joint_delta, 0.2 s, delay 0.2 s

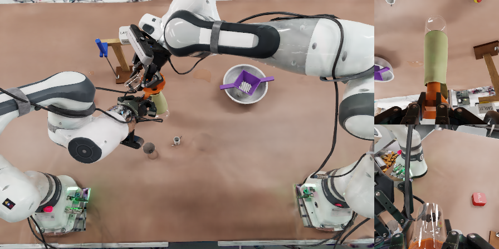R joints 40 25 18 -89 39 129 -84, 324 172 334, -32 59 -74, 88 48 0, 46. L joints -38 -30 -22 -161 59 160 87, 283 148 291, 67 -25 -70, 34 94 -1, 16. Camera -82 9 1055, 33 0 -94, -1 -100 -1

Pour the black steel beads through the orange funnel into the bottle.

R429490553435662518346460 L500500500500500500500484
